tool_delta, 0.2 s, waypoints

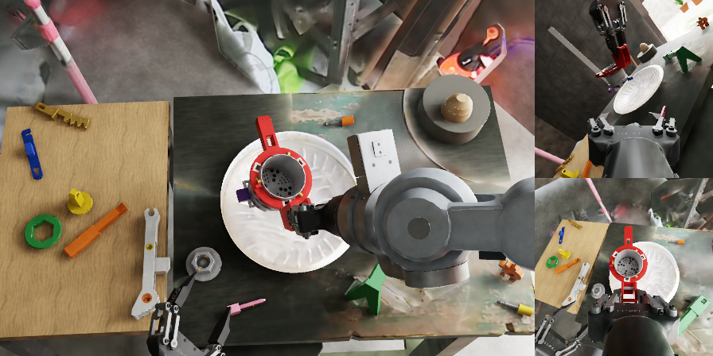R 45 797 334, -33 86 39, 93 22 29, 30. L -78 885 248, 38 24 89, 59 68 -43, 76. Camera 959, 0 90 44, 100 0 0

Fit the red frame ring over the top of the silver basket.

R502500510486498510470 L495501499500499501499
